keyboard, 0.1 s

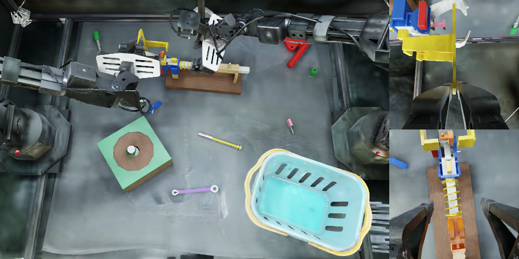R -14 755 465, -56 82 11, 18 -1 98, 61. L -155 686 470, 8 48 88, -100 1 9, 4. Camera 862, -2 95 32, 100 2 0

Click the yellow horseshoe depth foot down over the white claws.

L> f3 x4
